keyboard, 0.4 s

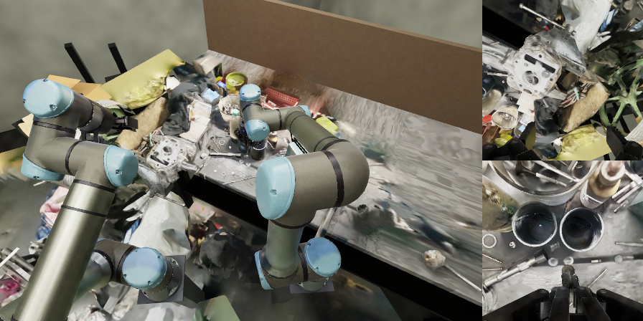R 29 909 673, 0 100 0, 86 0 -51, 6. L -379 608 521, -2 87 50, -100 1 -5, 87. Camera 1047, 0 83 55, 100 0 0

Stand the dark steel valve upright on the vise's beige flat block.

R> a85 r39 w58 q13 x6
